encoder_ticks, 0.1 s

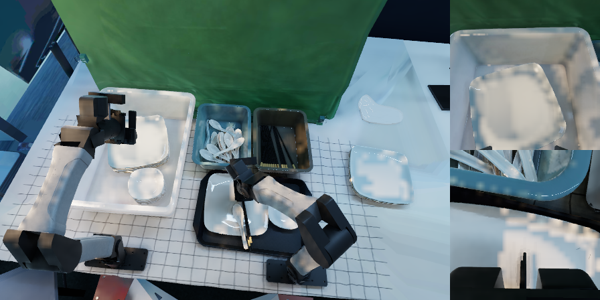R joints 41 92 52 -28 12 28, 242 -112 32, 40 7 -91, 19 -98 0, 6. L joints -1 75 78 -47 0 1, 337 298 252, 71 0 -70, -2 -100 -1, 73. Camera -112 -47 966, 51 2 -86, 7 -100 3
2514,3097,2634,1728,2183,2367,6,2040,2902,2938,1508,2044,2055,73

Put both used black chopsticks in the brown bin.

2481,3048,2748,1576,2187,2352,0,2040,2902,2938,1508,2044,2055,73
